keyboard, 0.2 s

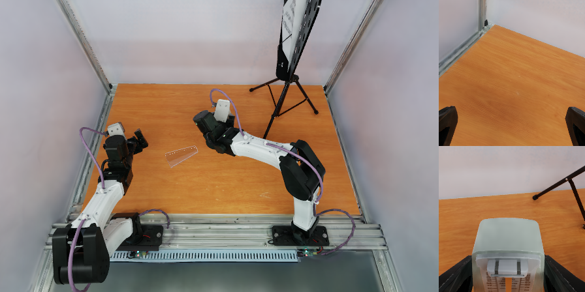R 24 746 586, 17 39 90, 99 -3 -17, 54. L -338 770 502, -20 38 90, 93 -21 29, 92. Camera 942, 1 86 51, 100 -1 0

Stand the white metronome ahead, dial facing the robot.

R> d3 f1 s25 q4 x41
